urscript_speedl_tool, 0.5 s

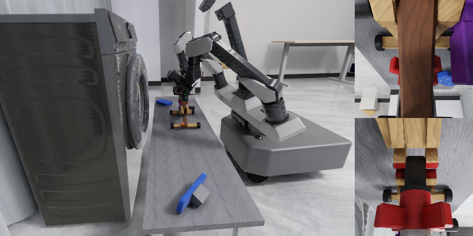R 32 336 1171, 4 51 -86, 100 1 6, 19. L 35 302 1136, -4 48 88, -100 0 -5, 19. Camera 770, 0 37 93, 100 1 0

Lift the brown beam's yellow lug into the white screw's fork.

speedl(in_tool([0.002, 0.000, 0.001, -0.01, -0.03, -0.01]), a=5) # right
rq_move(255) # right
speedl(in_tool([0.014, 0.000, 0.011, 0.00, 0.13, 0.00]), a=5) # left
rq_move(255) # left
